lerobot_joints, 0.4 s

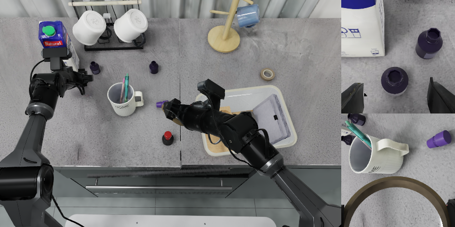R joints 35 85 -77 12 38 49, 323 -9 188, 50 58 -64, -3 -73 -69, 78. L joints 0 104 -86 0 35 -5, 494 328 97, 64 6 -77, 9 -100 0, 51. Camera -3 8 849, 44 0 -90, 1 -100 1
{"right_j1.pos": 34.7, "right_j2.pos": 85.1, "right_j3.pos": -77.3, "right_j4.pos": 11.7, "right_j5.pos": 37.8, "right_j6.pos": 48.8, "right_grip.pos": 79, "left_j1.pos": 0.0, "left_j2.pos": 103.9, "left_j3.pos": -85.9, "left_j4.pos": 0.1, "left_j5.pos": 34.6, "left_j6.pos": -5.4, "left_grip.pos": 51}

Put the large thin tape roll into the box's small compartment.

{"right_j1.pos": 26.6, "right_j2.pos": 82.6, "right_j3.pos": -80.5, "right_j4.pos": 16.2, "right_j5.pos": 50.2, "right_j6.pos": 62.9, "right_grip.pos": 74, "left_j1.pos": 0.0, "left_j2.pos": 103.9, "left_j3.pos": -85.9, "left_j4.pos": 0.1, "left_j5.pos": 34.6, "left_j6.pos": -5.4, "left_grip.pos": 50}
